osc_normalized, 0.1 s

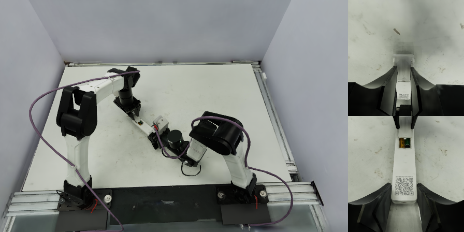R 281 50 18, 68 69 -24, 71 -70 0, 36. L 371 142 42, 6 8 -99, 72 -69 -1, 23. Camera -185 -26 867, 55 -2 -83, -4 -100 1

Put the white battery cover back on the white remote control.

[0.000, 0.000, 0.000, 0.000, 0.000, 0.000, 1.00, 0.003, -0.001, -0.016, 0.000, 0.000, 0.000, 0.73]
